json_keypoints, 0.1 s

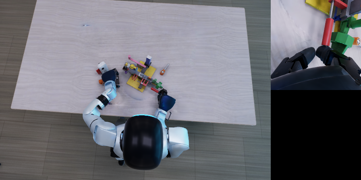R 231 -119 32, 52 21 -83, 85 -24 47, 0, tips -14 88 123, -12 94 121, -51 51 54. L 323 145 15, 5 -35 -94, 99 16 -1, 65, tips 8 44 128, 8 120 135, 43 43 56. Camera 31 27 996, 23 1 -97, 3 -100 0
{"right": {"points": [168.5, -143.5, 131.0, 222.4, -116.3, 26.9, 239.4, -121.0, 36.3], "thumb": [-13.6, 87.5, 122.8], "index": [-12.2, 93.5, 121.5], "middle": [-51.3, 50.9, 53.5]}, "left": {"points": [317.6, 186.5, 127.7, 364.8, 151.7, 14.8, 281.3, 138.0, 15.8], "thumb": [8.1, 44.1, 127.9], "index": [7.8, 119.7, 134.9], "middle": [42.7, 42.5, 56.4]}}

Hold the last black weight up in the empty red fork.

{"right": {"points": [168.5, -143.2, 131.1, 222.4, -116.2, 26.9, 239.4, -121.0, 36.3], "thumb": [-13.6, 87.9, 122.5], "index": [-12.3, 93.8, 121.6], "middle": [-51.3, 50.9, 53.4]}, "left": {"points": [317.0, 186.7, 125.9, 343.9, 148.5, 12.9, 298.5, 141.4, 13.9], "thumb": [5.7, 52.5, 128.0], "index": [6.2, 112.0, 134.3], "middle": [42.7, 42.5, 56.3]}}
